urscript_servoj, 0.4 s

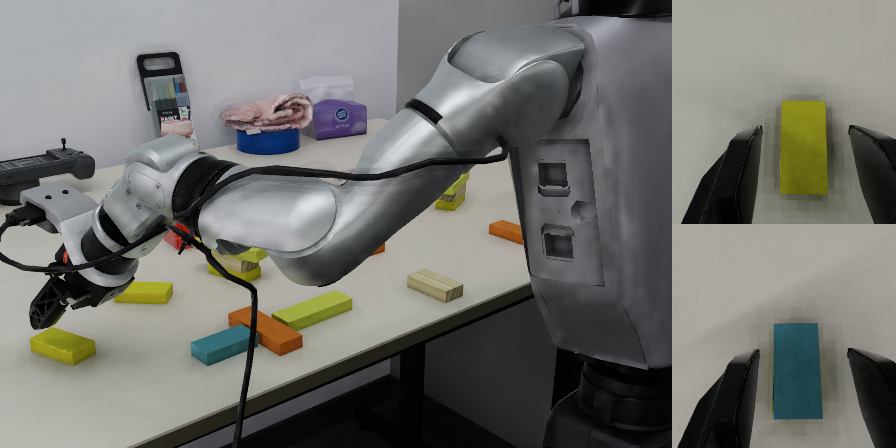R joints -27 -77 25 12 105 28 -36, 320 -378 60, 60 -35 -72, -52 -86 0, 44. L joints -25 55 13 17 -53 58 9, 323 388 46, 65 24 -72, 36 -93 0, 44. Camera -393 630 386, 73 -60 -34, -63 -77 0
servoj([-0.4737, -1.3522, 0.4372, 0.2078, 1.8409, 0.4878, -0.6292]) # right
rq_move(118) # right
servoj([-0.4318, 0.9587, 0.2196, 0.3006, -0.9196, 1.0038, 0.1657]) # left
rq_move(118) # left

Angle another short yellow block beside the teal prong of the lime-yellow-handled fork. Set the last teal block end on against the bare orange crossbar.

servoj([-0.4906, -1.2526, 0.4883, 0.2979, 1.7383, 0.4470, -0.5656]) # right
rq_move(115) # right
servoj([-0.4417, 0.9142, 0.1451, 0.4138, -0.8405, 0.8706, 0.0888]) # left
